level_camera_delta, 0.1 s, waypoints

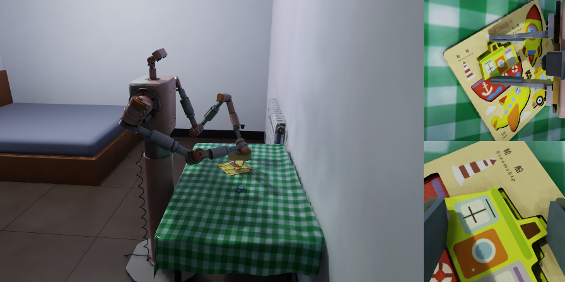R 178 841 1903, 7 74 67, 100 -2 -8, 49. L 182 708 1992, 24 82 -52, -9 -51 -85, 78. Camera 863, 0 34 94, 100 0 0

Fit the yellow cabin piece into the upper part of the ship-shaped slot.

R503499501499500500494 L500500500500500500500
